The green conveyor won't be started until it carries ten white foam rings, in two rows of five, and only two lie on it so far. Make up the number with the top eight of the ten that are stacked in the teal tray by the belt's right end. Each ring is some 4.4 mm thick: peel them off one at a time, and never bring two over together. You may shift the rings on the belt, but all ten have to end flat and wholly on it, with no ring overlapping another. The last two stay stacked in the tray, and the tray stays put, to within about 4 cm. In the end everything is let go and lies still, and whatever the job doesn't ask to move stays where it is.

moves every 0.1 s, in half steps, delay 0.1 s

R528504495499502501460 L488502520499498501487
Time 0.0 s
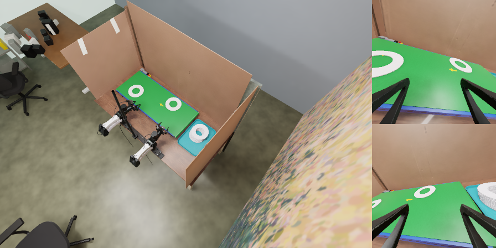C563 R442950481554503584581524447093 L359958559570514570570472435093

R558508488496504501460 L478504538497496503487
R574520485490504507460 L475510549493496507494
R565530493484498512461 L482514542491502511500
R560520496486496511473 L485508539491502511500
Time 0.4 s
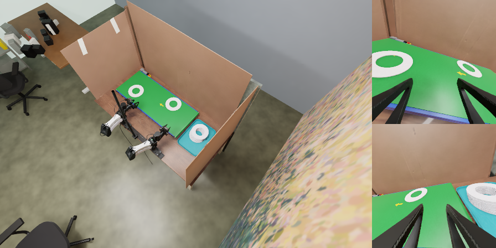C563 R452949477561504579576524440042 L354958566564516575576472441081

R565500496487498504492 L485490542497500508500
R572482494489502500500 L485474548500498508500
R577480493487504498500 L482468553501496510500
R581480489487508498500 L480470558501494510500
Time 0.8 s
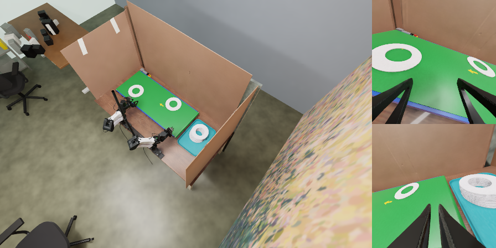C563 R464956475563519576571526435015 L349965573558528576581472449081

R585480488486510497500 L478470560503492511500
R589480486486512497500 L476472562503490511500
R592484484484514498500 L475470563504488513500
R594488479483516500500 L472468569504486513500
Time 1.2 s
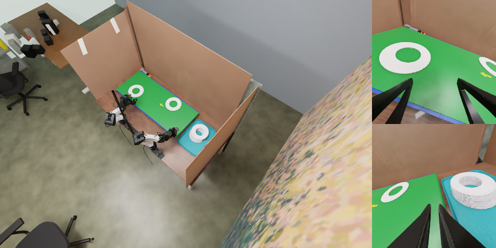C563 R478958473565530569565524428015 L344966582551538577586474456081

R597488477480518500500 L466470571503482514500
R598488475480520500500 L463470574501480516500
R601490472480522500500 L462474573501480516500
R602490471480522500500 L459478573500480517500
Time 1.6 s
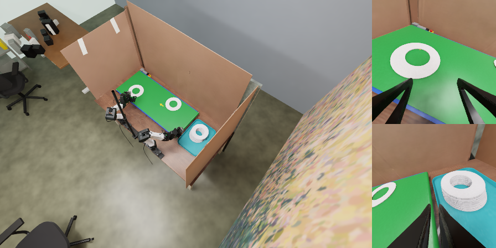C563 R491960471568540562559521422015 L339966592541545579591479465081

R604492470480522500500 L459480573500480517500
R604492470480522500500 L457480574500480517500
R603494468480522500500 L457480574500480517500
R603494468480522500500 L456482573498480516500
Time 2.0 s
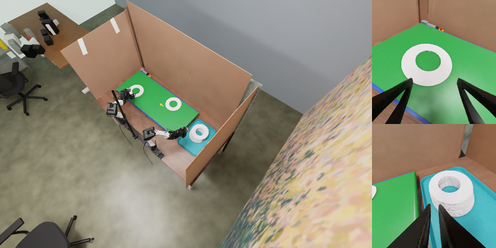C563 R505961468571549551551516415015 L334968601531553579595484474081

R603494468480522500500 L456482573498480516500
R603496468480522500500 L456482573498480516500
R603498465480520500500 L457482574501480516500
R601500464482520501500 L457484574501482516500
